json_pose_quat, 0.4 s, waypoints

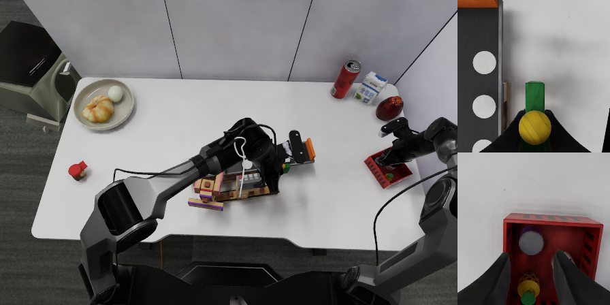R 363 -455 71, 15 9 -98, 52 -86 0, 31. L 265 -101 178, 7 -34 -94, -98 -19 0, 10. Camera 2 0 859, 42 3 -91, 4 -100 -1
{"right": {"position": [0.363, -0.455, 0.071], "rotation": [0.022, -0.959, -0.268, -0.086], "gripper": 0.031}, "left": {"position": [0.265, -0.101, 0.178], "rotation": [0.111, 0.758, -0.628, 0.137], "gripper": 0.010}}

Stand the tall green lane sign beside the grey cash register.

{"right": {"rotation": [0.021, -0.959, -0.268, -0.087], "gripper": 0.030}, "left": {"position": [0.268, -0.100, 0.170], "rotation": [0.108, 0.763, -0.623, 0.133], "gripper": 0.000}}
